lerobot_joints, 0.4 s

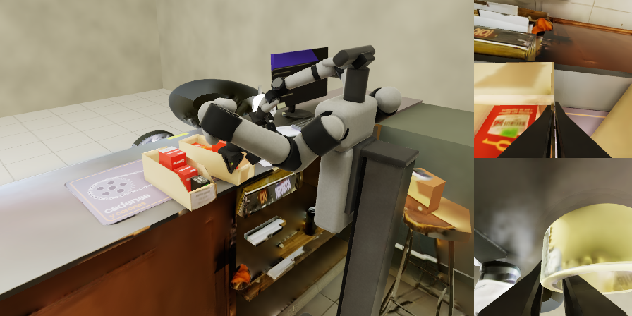R joints 41 150 58 -104 -6 -25 -44, 547 -254 72, 39 -16 -91, 35 94 -1, 19. L joints 45 133 78 -135 8 -26 -66, 361 119 57, 14 2 -99, -9 100 0, 3. Camera -430 939 615, 62 -67 -41, -73 -68 0
{"right_j1.pos": 40.8, "right_j2.pos": 150.2, "right_j3.pos": 57.6, "right_j4.pos": -104.2, "right_j5.pos": -5.7, "right_j6.pos": -24.5, "right_j7.pos": -44.4, "right_grip.pos": 22, "left_j1.pos": 45.4, "left_j2.pos": 132.8, "left_j3.pos": 77.9, "left_j4.pos": -134.7, "left_j5.pos": 8.1, "left_j6.pos": -26.5, "left_j7.pos": -66.4, "left_grip.pos": 3}

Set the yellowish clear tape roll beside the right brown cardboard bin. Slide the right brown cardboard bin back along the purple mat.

{"right_j1.pos": 40.4, "right_j2.pos": 150.0, "right_j3.pos": 57.9, "right_j4.pos": -104.5, "right_j5.pos": -5.3, "right_j6.pos": -24.4, "right_j7.pos": -44.6, "right_grip.pos": 0, "left_j1.pos": 43.0, "left_j2.pos": 142.9, "left_j3.pos": 74.2, "left_j4.pos": -125.9, "left_j5.pos": 8.2, "left_j6.pos": -29.5, "left_j7.pos": -59.9, "left_grip.pos": 0}
